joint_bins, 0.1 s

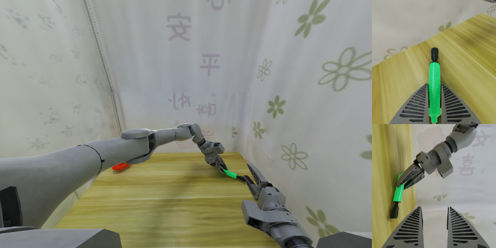R joints -144 -21 -5 -151 -83 -24 -7, 215 -256 180, 99 -6 -14, 14 -1 99, 59. L joints 2 4 88 -45 -24 -2 -62, 349 -215 25, -20 -62 -76, -88 45 -14, 27. Base. Camera -124 23 593, 89 1 -45, 1 -100 0

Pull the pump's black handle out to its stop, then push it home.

132 129 123 130 124 127 131 128 127 130 128 123 127 131 128 0 128 128 128
